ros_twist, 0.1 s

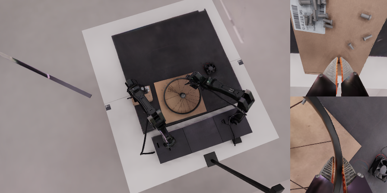R 412 -66 105, 40 1 -92, 60 -75 26, 14. L 436 410 101, 0 -1 -100, -100 -3 0, 5. Camera 196 416 1303, 18 -6 -98, -33 -94 0

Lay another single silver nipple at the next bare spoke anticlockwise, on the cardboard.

right_twist: {linear: {x: 0.000, y: 0.000, z: 0.000}, angular: {x: 0.00, y: 0.00, z: 0.00}}
right_gripper: {position: 0.009}
left_twist: {linear: {x: -0.011, y: -0.035, z: 0.075}, angular: {x: -0.03, y: -0.22, z: 0.09}}
left_gripper: {position: 0.000}
